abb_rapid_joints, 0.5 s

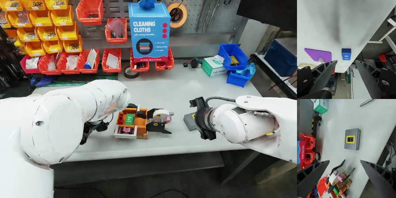R joints 74 -37 -67 -130 -145 -37 -31, 457 -203 147, 63 2 -77, -75 -21 -62, 83. L joints 147 94 -104 -71 -49 42 -72, 481 292 58, -7 69 -72, -100 -9 1, 47. Camera 96 17 658, 68 -8 -73, -12 -99 0
T_ROB_R: MoveAbsJ [73.7,-37.1,-67.3,-129.8,-144.7,-36.6,-30.7], vmax, fine, tool0;
T_ROB_R: g_MoveTo 83.0;
T_ROB_L: MoveAbsJ [147.1,93.6,-104.2,-70.9,-48.7,41.6,-71.9], vmax, fine, tool0;
T_ROB_L: g_MoveTo 47.4;

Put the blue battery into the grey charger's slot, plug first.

T_ROB_R: MoveAbsJ [93.3,-20.4,-89.0,-132.3,-150.2,-37.4,-32.0], vmax, fine, tool0;
T_ROB_R: g_MoveTo 83.3;
T_ROB_L: MoveAbsJ [147.6,96.4,-101.5,-70.5,-51.8,41.3,-70.7], vmax, fine, tool0;
T_ROB_L: g_MoveTo 47.7;
